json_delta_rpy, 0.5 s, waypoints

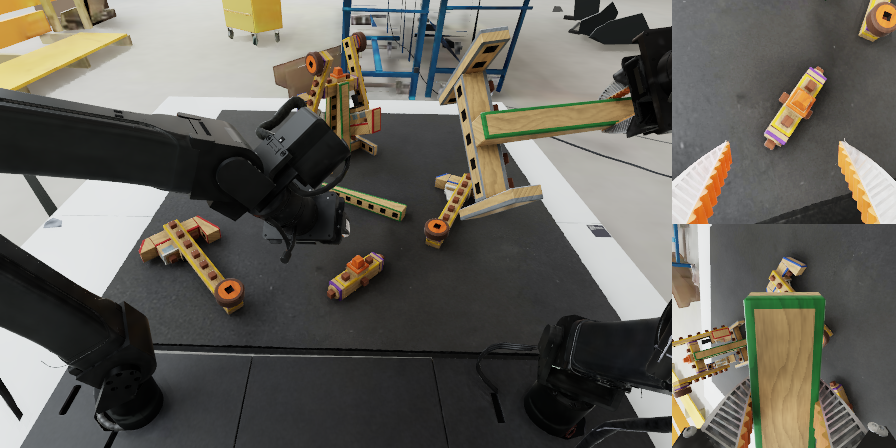R 205 -321 381, 70 2 -72, -71 -15 -69, 31. L 210 36 184, 55 -30 -78, -23 -95 21, 63. Camera -218 11 557, 77 0 -64, 1 -100 1

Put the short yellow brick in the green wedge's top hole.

{"right": {"position": {"x": 2.2, "y": -4.2, "z": 11.1}, "rotation": {"roll": -1.8, "pitch": -3.3, "yaw": -0.9}, "grip": 0.21}, "left": {"position": {"x": 12.1, "y": -17.1, "z": -48.0}, "rotation": {"roll": 13.8, "pitch": 9.5, "yaw": -19.9}}}
